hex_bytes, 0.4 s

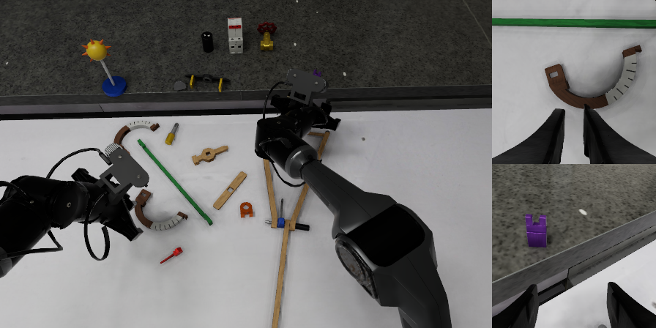R 160 597 486, 51 45 73, 84 -11 -53, 47. L -225 587 238, 11 91 39, 71 21 -67, 14. Camera 710, 0 88 48, 100 0 0

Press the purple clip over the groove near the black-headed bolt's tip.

79E74E85483185E89C862800800800800800800DC8
